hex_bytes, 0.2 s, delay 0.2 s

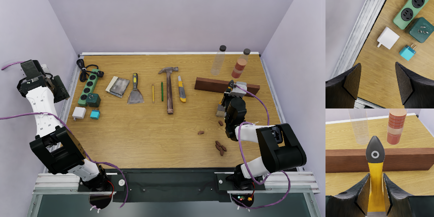R 322 812 561, 19 8 98, 98 -1 -19, 20. L -459 749 477, -29 83 48, 86 0 51, 57. Camera 942, 0 87 50, 100 0 0

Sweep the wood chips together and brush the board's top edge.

75883369B7C876D7D5FFF80080080080080080050E
